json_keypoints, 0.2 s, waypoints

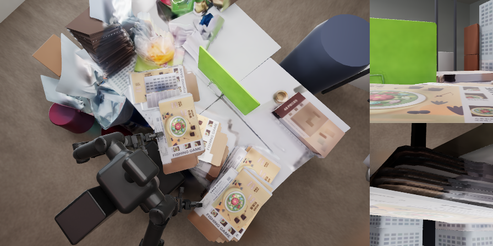R 112 -435 43, 71 -67 -22, 15 -16 98, 28. L 237 143 151, 91 -41 -1, 0 1 -100, 41. Camera 253 -105 1484, 13 14 -98, 75 -66 0
{"right": {"points": [27.5, -354.1, 69.2, 108.8, -430.9, 19.5, 116.1, -438.4, 66.3]}, "left": {"points": [127.2, 191.4, 151.8, 236.8, 142.9, 120.5, 237.0, 142.5, 181.5]}}

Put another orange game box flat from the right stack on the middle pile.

{"right": {"points": [25.2, -353.4, 50.8, 111.8, -435.5, 34.4, 112.5, -436.3, 54.3]}, "left": {"points": [127.1, 190.8, 151.7, 236.7, 142.3, 120.3, 236.9, 142.1, 181.9]}}
